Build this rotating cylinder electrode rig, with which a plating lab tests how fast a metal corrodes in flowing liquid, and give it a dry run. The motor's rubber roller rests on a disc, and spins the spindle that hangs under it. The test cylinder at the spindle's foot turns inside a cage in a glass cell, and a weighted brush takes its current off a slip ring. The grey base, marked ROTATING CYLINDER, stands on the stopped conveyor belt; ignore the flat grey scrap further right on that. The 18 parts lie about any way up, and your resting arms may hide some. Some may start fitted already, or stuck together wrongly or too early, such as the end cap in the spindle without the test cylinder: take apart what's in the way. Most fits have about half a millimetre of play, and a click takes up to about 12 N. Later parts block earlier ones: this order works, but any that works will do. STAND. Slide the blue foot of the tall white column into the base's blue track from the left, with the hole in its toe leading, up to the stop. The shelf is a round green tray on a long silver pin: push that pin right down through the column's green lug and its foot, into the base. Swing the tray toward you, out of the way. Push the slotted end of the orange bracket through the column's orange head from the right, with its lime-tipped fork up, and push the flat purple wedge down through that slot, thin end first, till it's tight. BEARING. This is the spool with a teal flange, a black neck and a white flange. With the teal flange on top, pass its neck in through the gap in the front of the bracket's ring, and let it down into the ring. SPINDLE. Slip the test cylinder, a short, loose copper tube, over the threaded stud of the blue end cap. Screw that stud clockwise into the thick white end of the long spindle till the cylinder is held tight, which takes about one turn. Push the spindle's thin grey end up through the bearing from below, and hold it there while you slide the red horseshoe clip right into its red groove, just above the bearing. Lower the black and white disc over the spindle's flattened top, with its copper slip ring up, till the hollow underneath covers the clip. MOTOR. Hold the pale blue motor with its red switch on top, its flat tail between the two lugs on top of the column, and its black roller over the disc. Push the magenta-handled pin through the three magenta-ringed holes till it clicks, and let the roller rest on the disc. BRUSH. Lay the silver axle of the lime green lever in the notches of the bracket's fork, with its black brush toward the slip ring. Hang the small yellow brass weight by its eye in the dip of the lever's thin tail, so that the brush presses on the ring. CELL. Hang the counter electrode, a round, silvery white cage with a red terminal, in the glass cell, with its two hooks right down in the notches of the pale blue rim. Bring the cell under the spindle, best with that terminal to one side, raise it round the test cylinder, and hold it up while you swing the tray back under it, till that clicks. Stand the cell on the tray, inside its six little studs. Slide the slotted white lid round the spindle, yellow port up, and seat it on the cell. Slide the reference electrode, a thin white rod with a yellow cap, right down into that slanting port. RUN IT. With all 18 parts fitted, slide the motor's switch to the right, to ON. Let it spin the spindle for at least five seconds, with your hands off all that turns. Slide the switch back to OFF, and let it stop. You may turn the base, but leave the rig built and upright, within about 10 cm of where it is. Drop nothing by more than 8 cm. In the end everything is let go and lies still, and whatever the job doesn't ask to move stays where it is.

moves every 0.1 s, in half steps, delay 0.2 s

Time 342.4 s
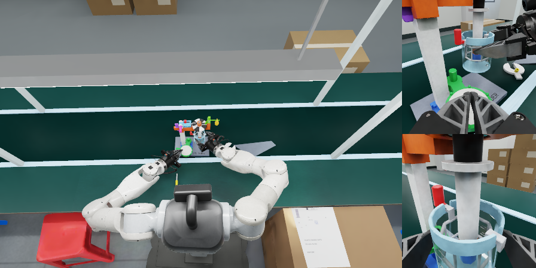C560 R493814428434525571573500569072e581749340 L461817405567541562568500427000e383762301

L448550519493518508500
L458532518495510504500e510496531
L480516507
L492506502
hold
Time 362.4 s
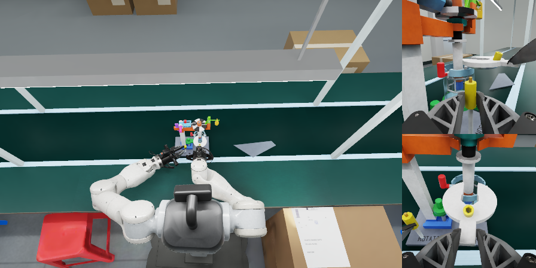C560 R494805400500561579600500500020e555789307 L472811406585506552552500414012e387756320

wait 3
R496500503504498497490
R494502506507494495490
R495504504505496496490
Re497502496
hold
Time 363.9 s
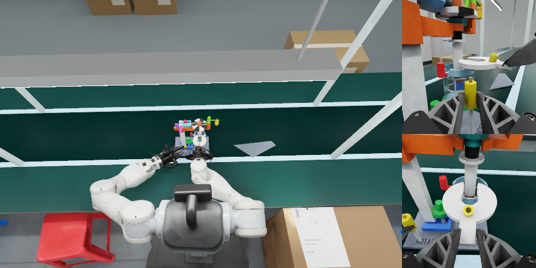C560 R493806401499558581600498503020e555789306 L472811406585506552552500414012e387756320

R501500507e490504494
R501498510e488504493
R501502507
R501500507
R501498507
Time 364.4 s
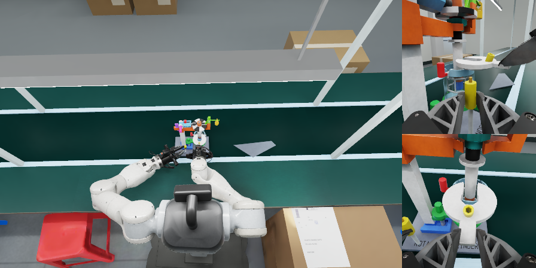C560 R493806403499558581600497503020e554789306 L472811406585506552552500414012e387756320

R500498509
R500500509
R500498509
R500498509
R500498509
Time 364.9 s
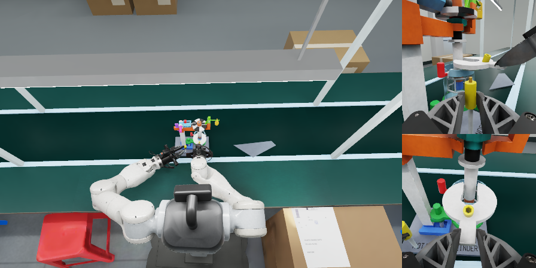C560 R494806405499558581600497503020e553789307 L472811406585506552552500414012e387756320

R501500507
R501498507
R500498509
R500498509
R500500509
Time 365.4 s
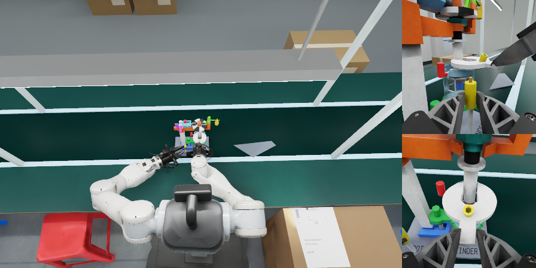C560 R494806407499558581600497503020e553789308 L472811406585506552552500414012e387756320

R500500509
R500498509
R500498509
R500498509
R500498509
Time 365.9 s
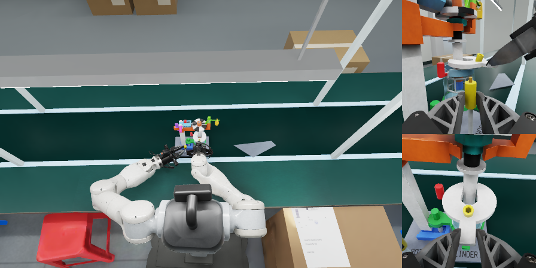C560 R494806408499558581600497503020e553788310 L472811406585506552552500414012e387756320

R500498509
R499500506
R499500506
R500498509
R500498509
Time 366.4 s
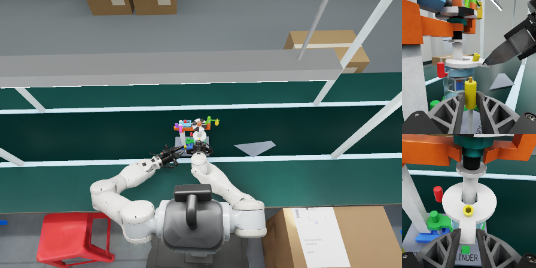C560 R494806410499558581600496503020e552788311 L472811406585506552552500414012e387756320

R500498509
R500498509
R500498509
R498500508
R498500508
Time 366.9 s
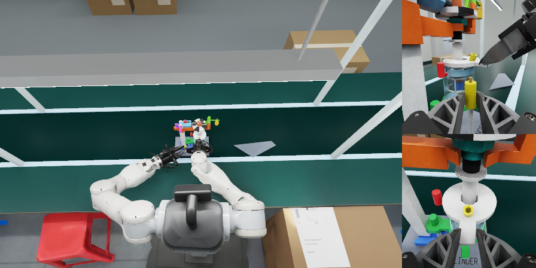C560 R494806412499558581600497503020e552788312 L472811406585506552552500414012e387756320

R500498509
R500498509
R500498509
R500498504
hold
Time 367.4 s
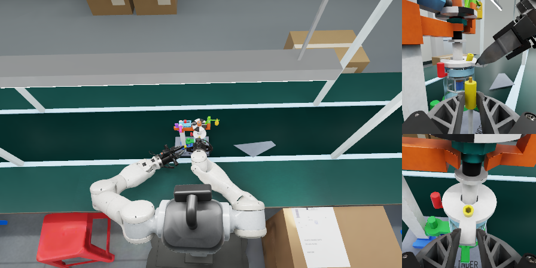C560 R494806414499558581600496503020e552787313 L472811406585506552552500414012e387756320

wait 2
R499498502500500504490
R499498502497500510490
R502504501499500506490
R503508499
R501512498
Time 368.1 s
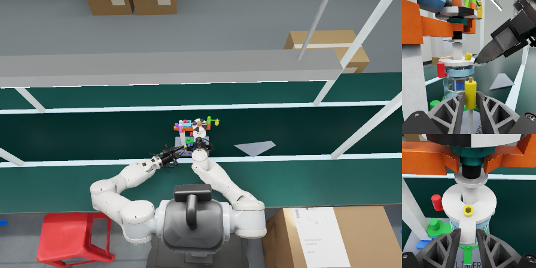C560 R493806415497558581600501503020e552787313 L472811406585506552552500414012e387756320

R499514497
R501510498
R501508498
R501506498
R501506498
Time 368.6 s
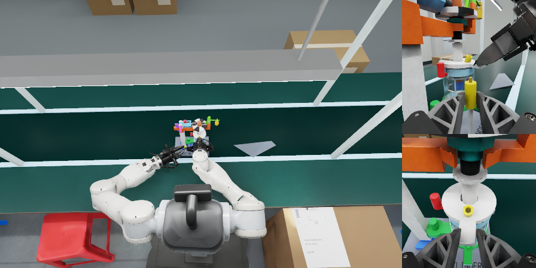C560 R493807414497558581600501503020e553787313 L472811406585506552552500414012e387756320

R501506498
R501506498
R499506497
R498504499
hold
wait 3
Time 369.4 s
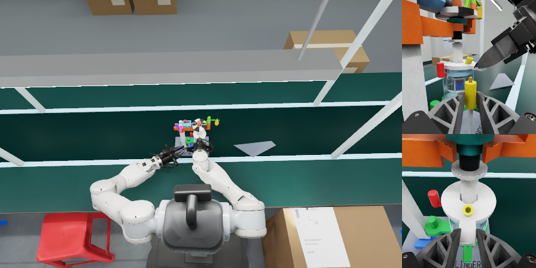C560 R494808414497559581600500503020e553787313 L472811406585506552552500414012e387756320

R498498499500500500514
R498498499500500500512
R500498500500500500509
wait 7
R501482478
R501466453
R504456447506486506500
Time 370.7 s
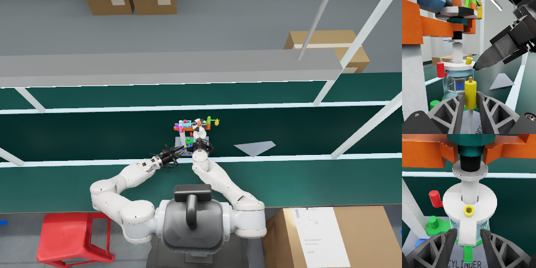C560 R494806413498559581600500503031e556787311 L472811406585506552552500414012e387755320

R515454453510472510500
R528464479515462510500 L508482502503500499490
R528472499518456512500 L515466502507498499490
R527486508514470508523 L524448502513496498490
R518494505508486502523 L530442500513496498490
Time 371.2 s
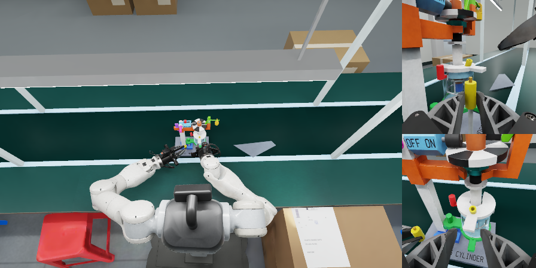C560 R497796405470548582595508531031e572783305 L474808407585505552552503415012e386755320

R508498502505488503529 L542420503520494497490
R510500506507484504518 L551404503525494496490
R523502513513470510510 L571420503533492493490
R531504517518456512500 L584446505542488494490
R546520523521452512500 L565478515528492495490
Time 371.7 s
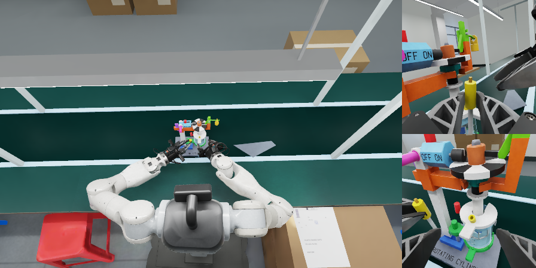C560 R498794406450538578586511550070e587773304 L485789409581491558559519421012e387754321

R545528522521450512500 L529498539513494498490
R546546523519452511500 L505502532507496499490
R544554524519454511500 L500500512
R538552523517460510500 L496502503
R531544522516466509500
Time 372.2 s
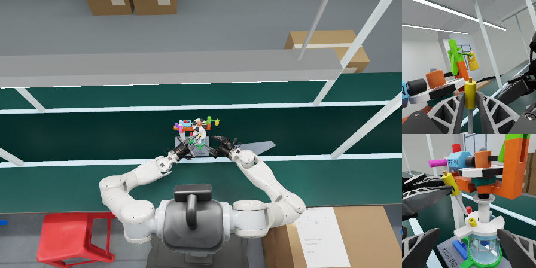C560 R507800410415516550552506585070e592766309 L494786413578480559562529427012e394760326

R523532517510476506500
R516524516505484503500
R509510509503492504500
R503504506
R500504500
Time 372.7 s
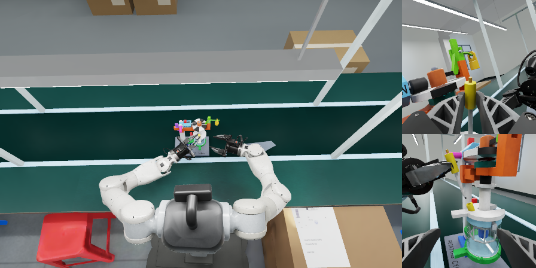C560 R512806413406506532532500595070e583770320 L494786413578480559562529427012e395760326

hold
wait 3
L503506506499500502490
L507512513498498503490
L506510510
L501504503
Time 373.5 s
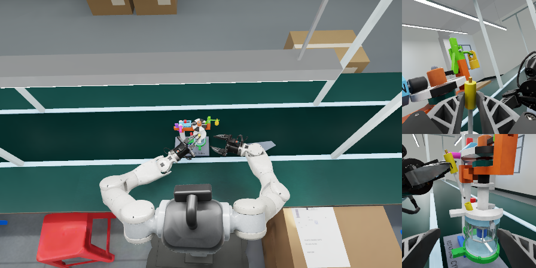C560 R512807413406506532532501595070e581770321 L494787414578481560562529427012e395760326

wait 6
L500502500
L499506502
L499508502
L501510503
L502512501
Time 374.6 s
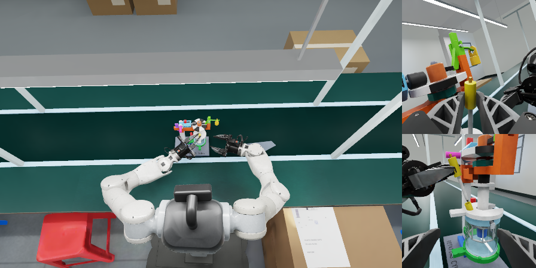C560 R512807413406506532532501595070e581770321 L494788415578482560563529428012e396761327

L502510501
L499510502
L501510503
L501512503
L501510503
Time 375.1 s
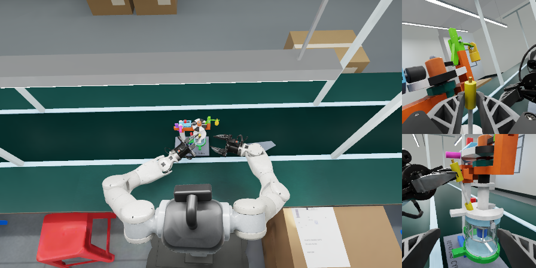C560 R512807413406506532532501595070e581770321 L494791415578482560563529428012e397761327

L499510502
L499510502
L501510503
L501510503
L499510502
